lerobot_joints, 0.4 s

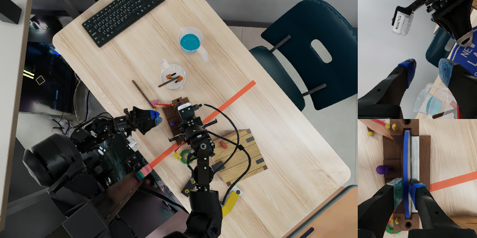R joints 46 16 -67 73 45 23 -55, 309 47 134, 12 46 -88, 96 -27 -1, 5. L joints 29 -12 -1 86 48 26 -47, 240 111 195, 88 -46 15, -8 -45 -89, 29. Camera 251 21 1074, 4 5 -100, 78 -62 0
{"right_j1.pos": 46.5, "right_j2.pos": 16.0, "right_j3.pos": -66.7, "right_j4.pos": 73.4, "right_j5.pos": 44.8, "right_j6.pos": 23.0, "right_j7.pos": -55.0, "right_grip.pos": 6, "left_j1.pos": 29.4, "left_j2.pos": -11.9, "left_j3.pos": -0.6, "left_j4.pos": 85.8, "left_j5.pos": 48.2, "left_j6.pos": 25.7, "left_j7.pos": -46.5, "left_grip.pos": 31}

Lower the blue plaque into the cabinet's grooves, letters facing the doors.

{"right_j1.pos": 46.5, "right_j2.pos": 15.9, "right_j3.pos": -66.7, "right_j4.pos": 73.1, "right_j5.pos": 44.7, "right_j6.pos": 23.1, "right_j7.pos": -54.7, "right_grip.pos": 28, "left_j1.pos": 29.4, "left_j2.pos": -11.9, "left_j3.pos": -0.6, "left_j4.pos": 85.8, "left_j5.pos": 48.2, "left_j6.pos": 25.7, "left_j7.pos": -46.5, "left_grip.pos": 32}
